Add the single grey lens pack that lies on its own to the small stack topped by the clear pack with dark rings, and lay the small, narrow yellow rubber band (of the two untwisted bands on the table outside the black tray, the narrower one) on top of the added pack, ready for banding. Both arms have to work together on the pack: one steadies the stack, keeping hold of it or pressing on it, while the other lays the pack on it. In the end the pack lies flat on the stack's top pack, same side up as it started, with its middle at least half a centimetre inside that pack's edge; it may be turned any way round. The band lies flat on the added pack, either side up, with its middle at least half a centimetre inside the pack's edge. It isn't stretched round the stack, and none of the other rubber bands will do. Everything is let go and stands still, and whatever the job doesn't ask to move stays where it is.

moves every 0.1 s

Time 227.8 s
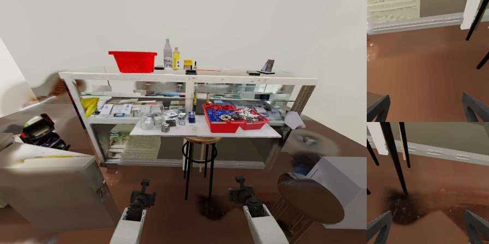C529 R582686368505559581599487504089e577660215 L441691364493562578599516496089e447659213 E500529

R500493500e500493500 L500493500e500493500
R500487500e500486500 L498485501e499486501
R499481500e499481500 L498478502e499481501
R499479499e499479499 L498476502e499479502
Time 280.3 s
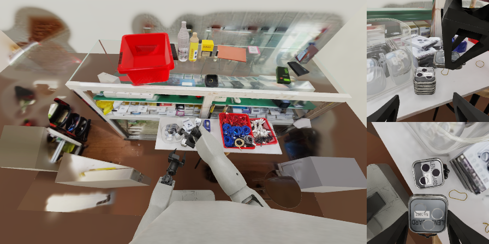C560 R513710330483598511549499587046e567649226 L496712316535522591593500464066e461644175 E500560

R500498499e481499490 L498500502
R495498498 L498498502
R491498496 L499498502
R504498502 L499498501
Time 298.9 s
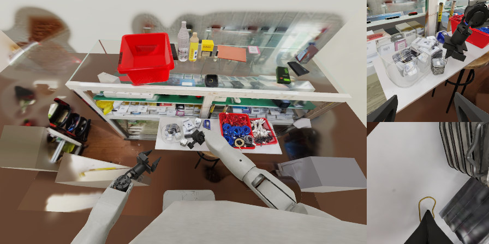C560 R523731345477595522432468566000e588643245 L461683302556535575580500440070e413624161 E500560

R518505491
R518506492
R517507492
R514508492
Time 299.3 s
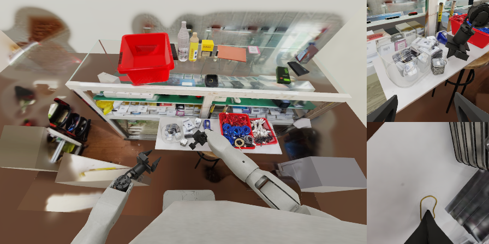C560 R525731344475594523432466565000e590643243 L461683302556535575580500440070e413624161 E500560

R516508491498501498500
R518509491498501497500
R520509490498500497500
R522510489497500497500
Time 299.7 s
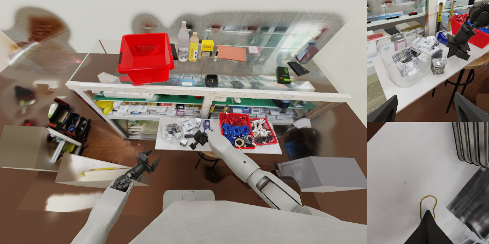C560 R526731344474594524432465564000e591643243 L461683302556535575580500440070e413624161 E500560

R520509490497501497500
R518510490497501496500
R516510490497501496500
R516510491497501496500
R500500500500500500500
hold
R501501499
hold
hold
hold
R502501499
R501501499
hold
R502501499
R502501499
R501501499
hold
R501501499
hold
R501501499
R501501499
hold
hold
R502501499
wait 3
R501501499
R501501499
R501501499
R501501499
R502501499
hold
R500493498497500497500
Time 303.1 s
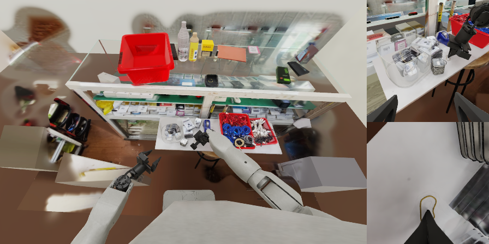C560 R527731344474594523432466564000e592643243 L461683302556535575580500440070e413624161 E500560

R499484497494501494500
R498484498494501493513
R493486502496500496513
R492486502494500494521
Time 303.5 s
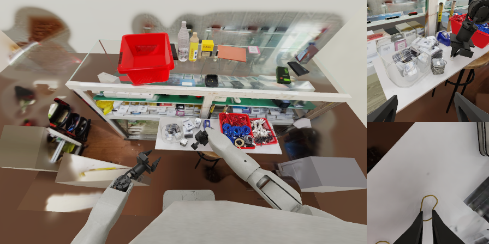C560 R531730341487598513429481568014e591642244 L461683302556535575580500440070e413624161 E500560

R491485501492500492513
R490484501491500491519
R490484502491501491513
R490488504496501495507
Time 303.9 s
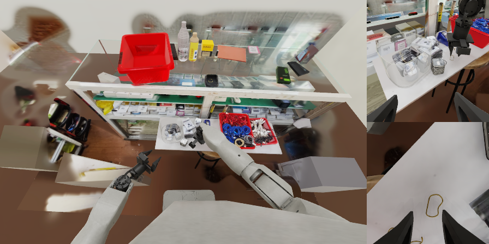C560 R530726339501600499429501570036e585641250 L461683302556535575580500440070e413624161 E500560

R490491506
R494495503
R497496502
R497496502
R497496502
R498497502
R498498501
R499498500
R499498500
R499498501
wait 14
R501501500500504500500
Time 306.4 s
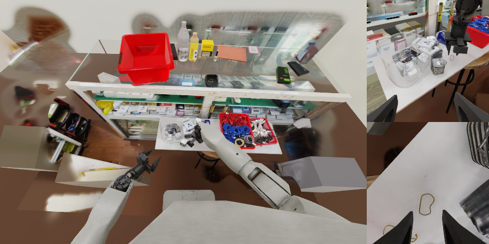C560 R528725340501600500429501571036e583641251 L461683302556535575580500440070e413624161 E500560

R502504500500508501500
R502505500500508501500
R501507497499508500500
R500508497499508500500
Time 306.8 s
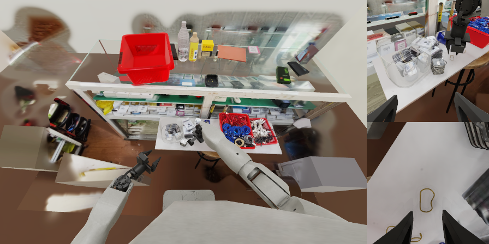C560 R530727341501600500438500578036e583641251 L461683302556535575580500440070e413624161 E500560

R498506497499506501500
R499506498499504501500
R500506498
R499507498
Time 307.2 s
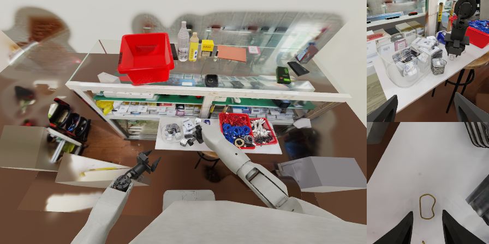C560 R530729341500600500442500581036e581642251 L461683302556535575580500440070e413624161 E500560

R498506499
R499506499
R499506500
R499506499
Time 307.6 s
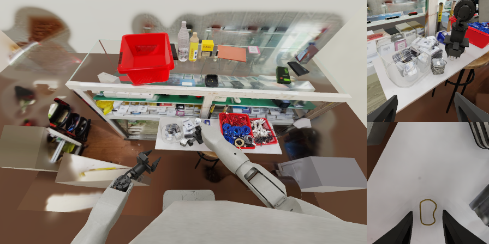C560 R530731341500600499442501582037e580642251 L461683302556535575580500440070e413624161 E500560

R500500500
R500500500500500500500
R500500500
R499499499
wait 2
R500501499
R500502499
hold
R500501499500500500495
R501502499500500500495
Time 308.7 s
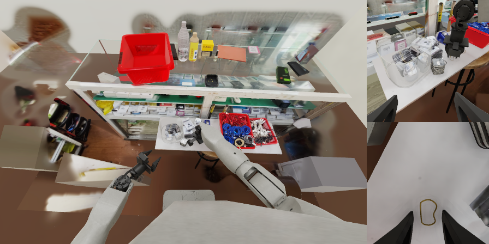C560 R530731341501600498443502582034e580641251 L461683302556535575580500440070e413624161 E500560

R500502500500500500492
R499501501501500501492
R499501501501500501492
R499501502502500501492
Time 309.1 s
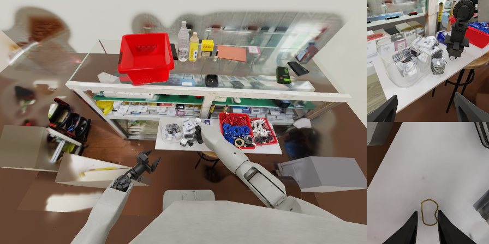C560 R531731340502600497443504582023e580641251 L461683302556535575580500440070e413624161 E500560

R498501503502500501492
R497501503502500501492
R497501504502500502492
R497501504503500502493
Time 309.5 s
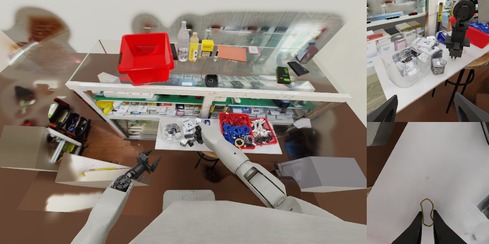C560 R531731339503600495443505582012e580642251 L461683302556535575580500440070e413624161 E500560

R496501505503500502494
R496501506503500502495
R495501507504500502495
R495502508504500503495
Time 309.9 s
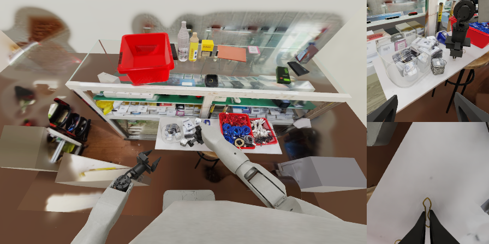C560 R532731338503600494443507582005e580642251 L461683302556535575580500440070e413624161 E500560

R494501508504500503495
R494501508504500503495
R495501508504500503506
R494502508504500503500
R494500508504500503500
R494497508504500503500
R494496508504500502500
R500500500500500500500
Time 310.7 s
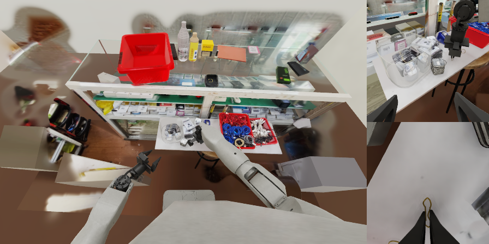C560 R531731340501600498443502582005e580642251 L461683302556535575580500440070e413624161 E500560

R500500500500500500500
R498498502
hold
hold
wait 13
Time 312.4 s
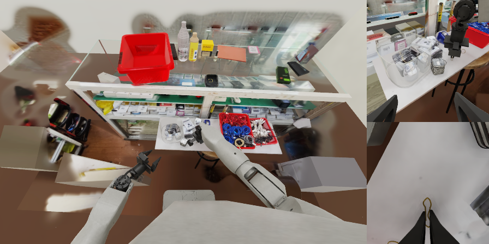C560 R530731341500600498443502582005e580642251 L461683302556535575580500440070e413624161 E500560

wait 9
R500483500
R500466500
R498456502
R502456503
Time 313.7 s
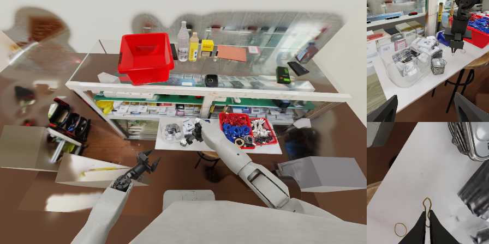C560 R528719340500600498442502581005e583642249 L461683302556535575580500440070e413624161 E500560

R489464500505501503500
R473472496509500505500
R464487491509500506500
R462496489508500507500
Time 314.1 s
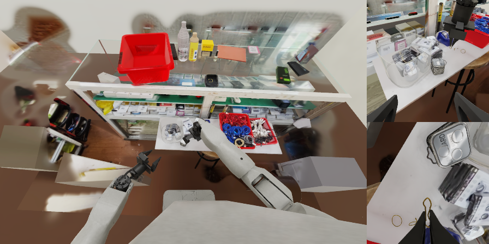C560 R520709340494599509443489582005e585643245 L461683302556535575580500440070e413624161 E500560

R466498492508500506500
R481499495505500503500e499501495
R485498497503500503500e499500497
R486497500504500503500
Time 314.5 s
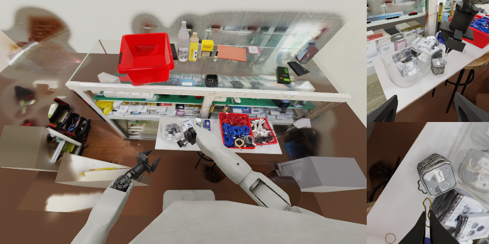C560 R511710337489598516443481580005e582645242 L461683302556535575580500440070e413624161 E500560

R485496501505501503500
R486497499504501502500
R487498496502500502500
R489498497502500502500
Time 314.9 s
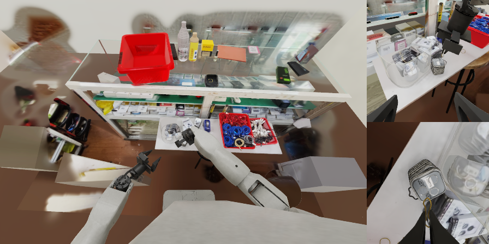C560 R507710337486597520445475580005e581645240 L461683302556535575580500440070e413624161 E500560

R491497499
R492497499502500502500
R491497499503500502500
R493498499
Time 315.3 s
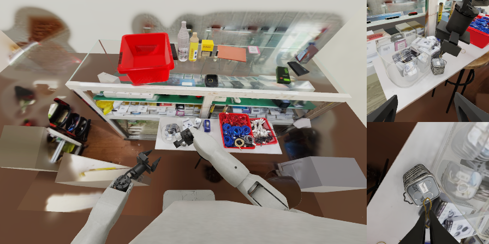C560 R504709337484596524445472579005e580645239 L461683302556535575580500440070e413624161 E500560

R496499499
R497498500
R499498501
R499498501
R499498501
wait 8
R499505501
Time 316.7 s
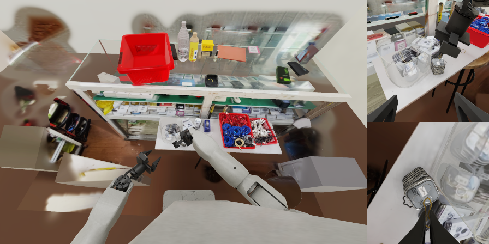C560 R503709336484596524446471579005e580646239 L461683302556535575580500440070e413624161 E500560

R498510501
R498511500
R498509500
R498506501
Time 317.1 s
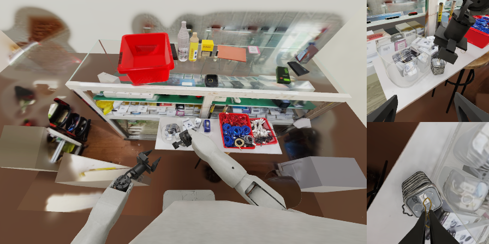C560 R502714336484596524446471579005e578646239 L461683302556535575580500440070e413624161 E500560

R499505501
R499505501
R500505501
R500504501
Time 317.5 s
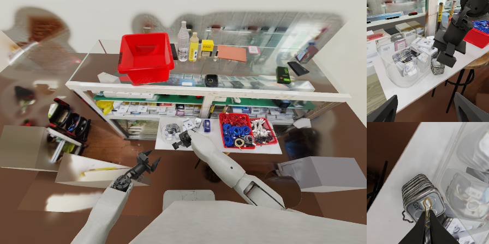C560 R502717336484596524446471579005e577646239 L461683302556535575580500440070e413624161 E500560

hold
hold
R500498501
R500498502
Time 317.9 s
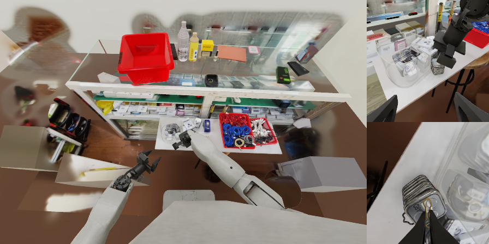C560 R502717336484596524446471579005e577646239 L461683302556535575580500440070e413624161 E500560

R501498502
hold
hold
hold
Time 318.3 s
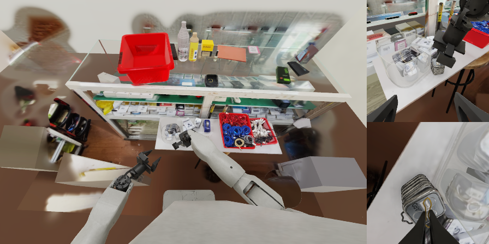C560 R502717337484596524446471579005e577646239 L461683302556535575580500440070e413624161 E500560

R500499499500500500521
R500499499500500500521
R500499500500500500513
hold
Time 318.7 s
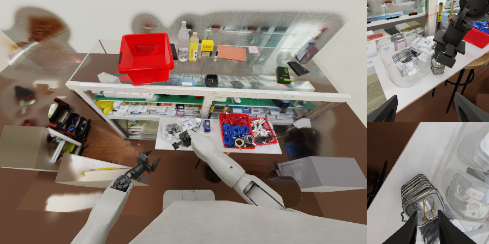C560 R502717337484596524446471579025e577646239 L461683302556535575580500440070e413624161 E500560

hold
hold
hold
R500485499500500500506
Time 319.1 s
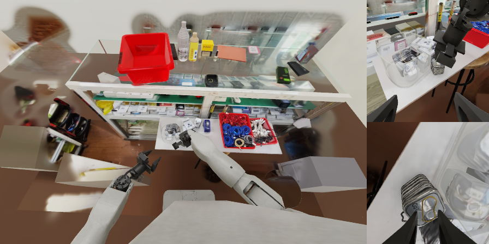C560 R502716337484596524445471579026e578646239 L461683302556535575580500440070e413624161 E500560

R500470500500500500506
R504461496500500501505
R510461493
R518469487500501499516
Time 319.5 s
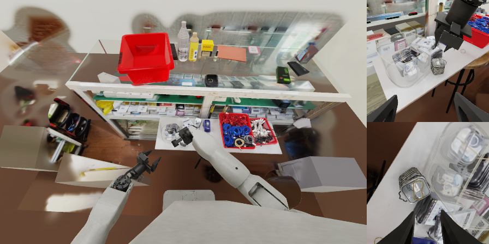C560 R502701336482595525445469578035e582646238 L461683302556535575580500440070e413624161 E500560

R520476481499500499515
R522476475499500500521
R524472474499500500514
R517481484500501499507
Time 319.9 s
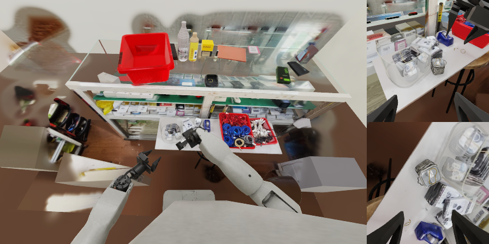C560 R510691328483595525445470578059e590645233 L461683302556535575580500440070e413624161 E500560

R508494494
R502501498
R499500497
R499501497
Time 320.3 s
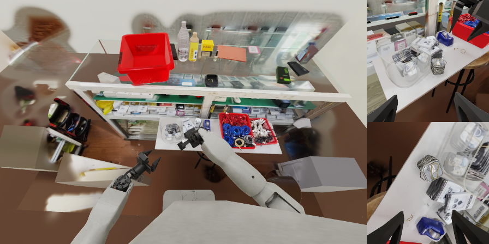C560 R511690328483595526445470578059e593645232 L461683302556535575580500440070e413624161 E500560

R499500497
R500500498
hold
hold
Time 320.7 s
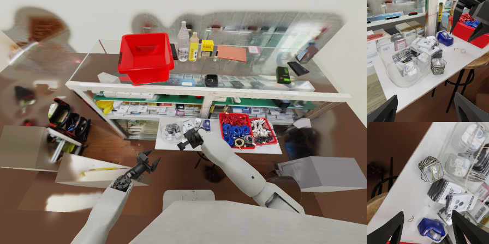C560 R511690327483595525445470578059e592645232 L461683302556535575580500440070e413624161 E500560

hold
hold
hold
hold
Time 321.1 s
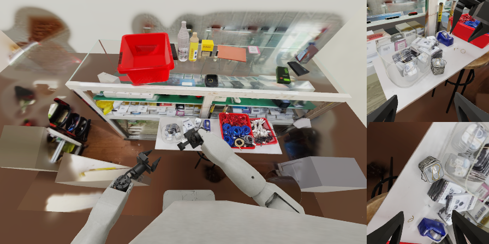C560 R511690327484595525445470578059e592645232 L461683302556535575580500440070e413624161 E500560

hold
hold
hold
hold
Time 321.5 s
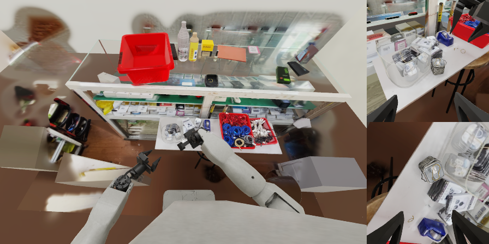C560 R511690327484595525445470578059e592645232 L461683302556535575580500440070e413624161 E500560

hold
hold
hold
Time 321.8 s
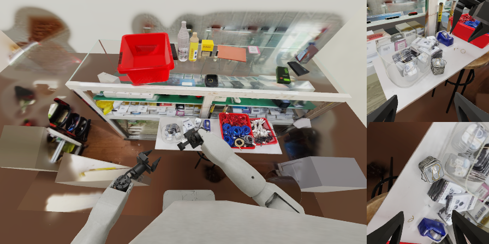C560 R511690327484595525445470578059e592645232 L461683302556535575580500440070e413624161 E500560

hold
hold
hold
hold
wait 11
done
